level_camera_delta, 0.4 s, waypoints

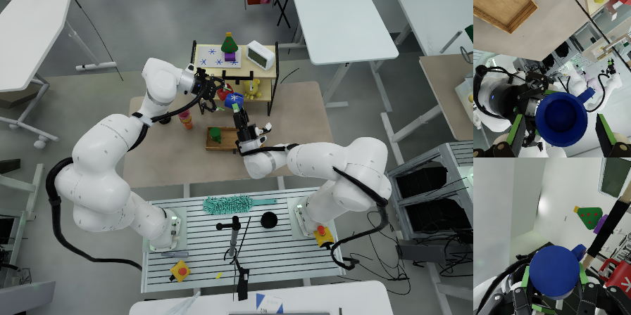R -13 828 563, -28 -55 79, 27 74 62, 60. L -52 822 579, 85 52 -8, 37 -48 80, 80. Camera 1176, -1 93 35, 100 2 0

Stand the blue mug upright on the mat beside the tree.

R500500500500500500460 L511504500499500499460
